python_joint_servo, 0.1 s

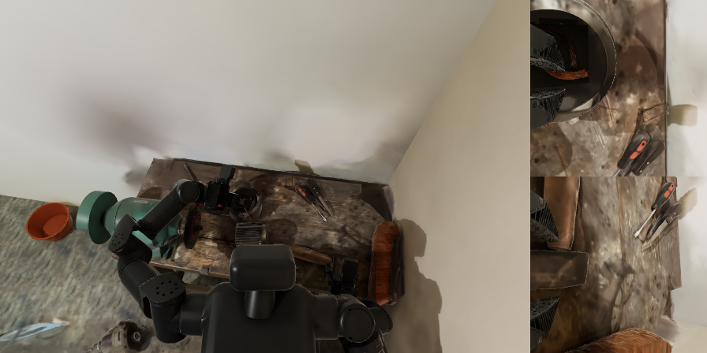R joints 63 -20 -17 -162 -49 41 -37, 248 -292 60, 71 -15 -69, -21 -98 -1, 64. L joints -58 45 -56 -97 113 57 37, 507 82 86, 35 -45 -82, -40 -86 31, 21. Camera -141 -29 1297, 54 3 -84, 3 -100 -1
right.servo_j([1.094, -0.354, -0.291, -2.825, -0.849, 0.724, -0.637])
right.gripper.move(0.064)
left.servo_j([-1.016, 0.791, -0.972, -1.688, 1.979, 1.003, 0.642])
left.gripper.move(0.021)

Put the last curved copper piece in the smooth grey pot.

right.gripper.move(0.065)
left.servo_j([-1.011, 0.885, -0.927, -1.831, 2.096, 0.965, 0.767])
